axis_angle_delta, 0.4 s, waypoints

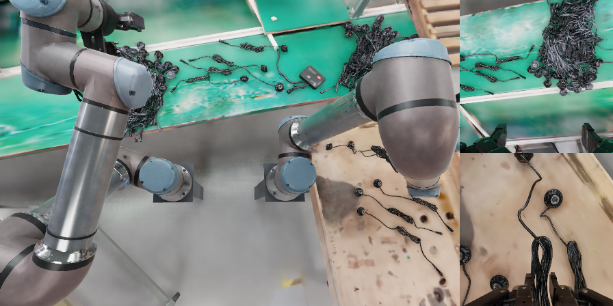R 100 -692 11, 1 0 -100, 86 -50 1, 22. L 373 287 443, 53 -1 -85, -1 100 -2, 88. Camera -108 0 986, 23 -1 -97, -1 -100 0

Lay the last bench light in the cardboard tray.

right position: -2.8 -4.5 -9.5; rotation: -0.77 0.59 0.23 0.1; gripper: 0.0
